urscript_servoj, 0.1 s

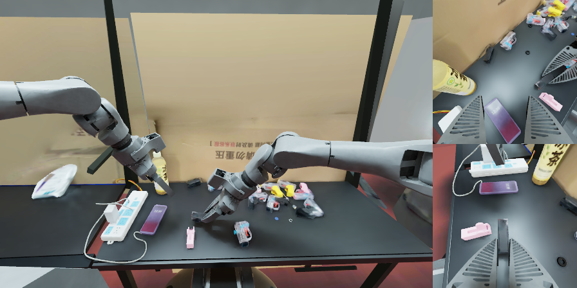R joints -15 -45 -88 -111 58 -48 18, 216 63 48, 11 56 -82, 98 -20 0, 22. L joints -16 74 102 -115 -82 62 -10, 270 223 143, 28 -29 -92, -72 -69 0, 92. Base. Camera -243 26 589, 89 0 -46, 1 -100 1
servoj([-0.2536, -0.7937, -1.5283, -1.9355, 1.0064, -0.8296, 0.3164]) # right
rq_move(208) # right
servoj([-0.2727, 1.2835, 1.7876, -2.0088, -1.4262, 1.0824, -0.1827]) # left
rq_move(59) # left
set_base([0.000, 0.000, 0.0000])

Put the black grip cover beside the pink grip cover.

servoj([-0.2614, -0.7908, -1.5340, -1.9268, 0.9969, -0.8190, 0.3161]) # right
rq_move(255) # right
rq_move(60) # left
